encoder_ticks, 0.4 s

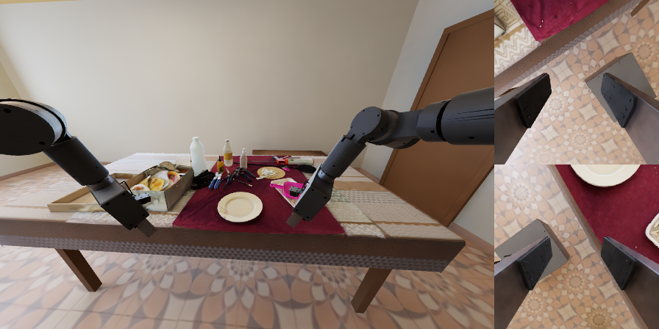R joints 60 95 97 75 17 63 -53, 467 -149 158, 19 28 -94, 83 -56 0, 57. L joints -74 58 45 -108 -143 70 -13, 429 289 160, 21 -15 -97, -58 -82 0, 57. Torso joints 398. Base. Head 0 23. Camera 134 1 470, 92 0 -39, -1 -100 0
2734,3123,3152,2897,2237,2761,1441,57,1202,2708,2557,820,422,2849,1899,57,398,0,0,2048,2048,2306

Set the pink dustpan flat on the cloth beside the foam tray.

2734,3123,3152,2897,2238,2761,1441,56,1202,2708,2557,820,421,2849,1899,57,398,17,-9,2049,2048,2305
